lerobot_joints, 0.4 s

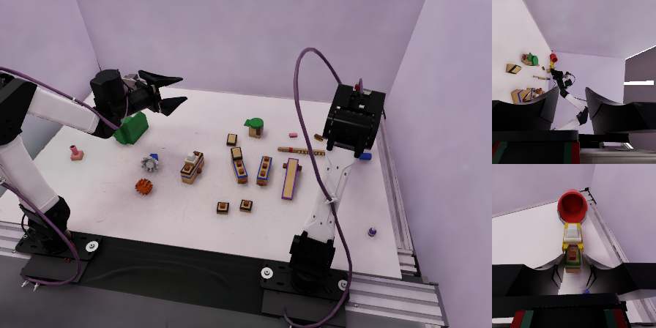R joints -13 120 64 33 5 2, 535 -445 55, 88 -29 -38, -32 -95 0, 38. L joints -18 90 40 49 19 -96, 403 88 234, 82 -58 -2, 7 7 100, 57. Camera -346 -219 727, 70 11 -71, 15 -99 0
{"right_j1.pos": -12.8, "right_j2.pos": 119.8, "right_j3.pos": 64.5, "right_j4.pos": 32.7, "right_j5.pos": 5.0, "right_j6.pos": 1.8, "right_grip.pos": 40, "left_j1.pos": -18.3, "left_j2.pos": 90.4, "left_j3.pos": 40.3, "left_j4.pos": 49.1, "left_j5.pos": 18.7, "left_j6.pos": -95.8, "left_grip.pos": 61}

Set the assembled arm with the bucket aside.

{"right_j1.pos": -12.8, "right_j2.pos": 121.7, "right_j3.pos": 64.9, "right_j4.pos": 32.0, "right_j5.pos": 5.2, "right_j6.pos": 1.7, "right_grip.pos": 21, "left_j1.pos": -18.3, "left_j2.pos": 90.4, "left_j3.pos": 40.3, "left_j4.pos": 49.1, "left_j5.pos": 18.7, "left_j6.pos": -95.8, "left_grip.pos": 61}
